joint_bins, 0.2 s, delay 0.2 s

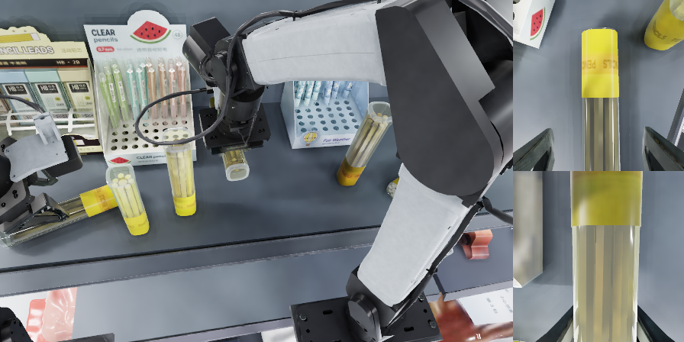R joints 30 99 63 -41 5 24, 309 -70 45, 23 4 -97, 10 -100 -1, 37. L joints 11 75 43 -51 26 81, 228 203 68, 19 -40 -90, -94 -34 -5, 64. Camera -85 -10 546, 55 -16 -82, -17 -98 8

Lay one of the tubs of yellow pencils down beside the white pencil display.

130 131 127 132 130 131 0 128 128 128 128 128 128 165
